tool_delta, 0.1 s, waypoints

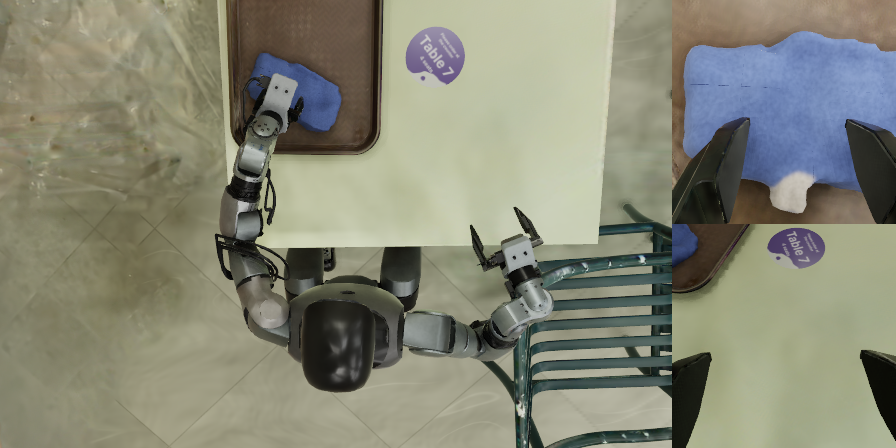R 262 1166 -272, -34 58 74, 93 7 37, 82. L -145 1309 -43, 20 87 45, 92 -1 -38, 55. Camera 1361, -3 97 -23, 100 3 0

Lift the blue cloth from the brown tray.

L500500503499500499501
